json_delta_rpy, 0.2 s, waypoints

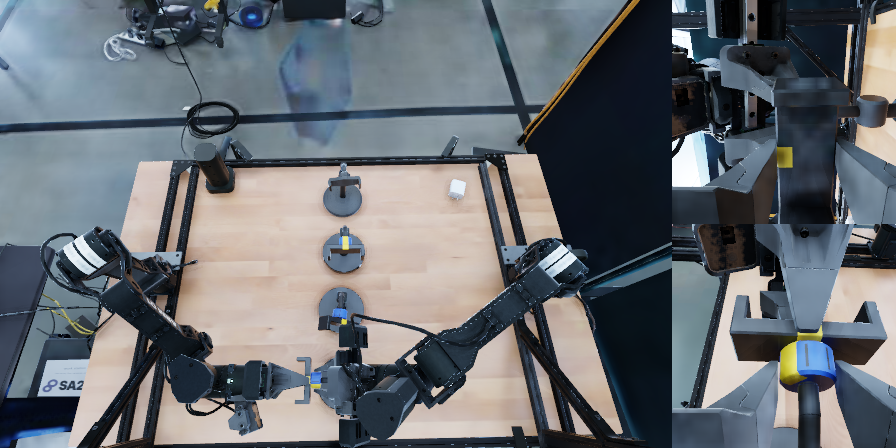R -242 48 207, 5 82 -57, 100 -2 7, 28. L -241 80 205, -1 -100 0, 0 0 -100, 30. Camera -261 18 923, 42 0 -91, -2 -100 0

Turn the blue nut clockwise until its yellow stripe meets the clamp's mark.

{"right": {"position": {"x": 0.5, "y": -0.7, "z": -0.1}, "rotation": {"roll": 0.3, "pitch": 9.6, "yaw": 0.4}, "grip": 0.22}, "left": {"position": {"x": -0.2, "y": 0.9, "z": 0.2}, "rotation": {"roll": 0.0, "pitch": 0.1, "yaw": 0.0}, "grip": 0.23}}
